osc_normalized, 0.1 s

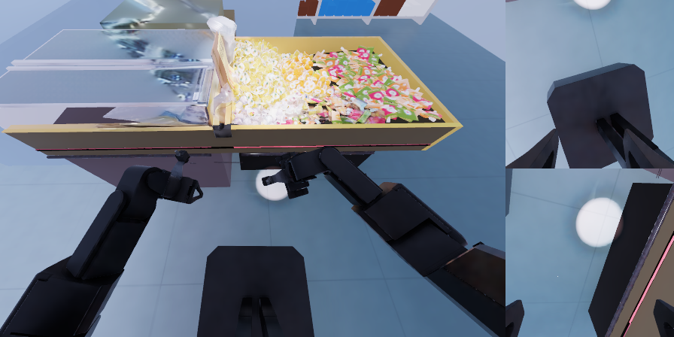R 482 -103 221, 29 5 -96, 91 29 29, 99. L 402 210 265, 16 -32 -93, -24 -93 27, 50. Base. Camera 216 25 747, 50 0 -87, 1 -100 1

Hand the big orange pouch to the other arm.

[0.000, 0.000, 0.000, 0.000, 0.000, 0.000, -0.98, 0.000, 0.000, 0.000, 0.000, 0.000, 0.000, -0.01, 0.031, -0.006, -0.002]
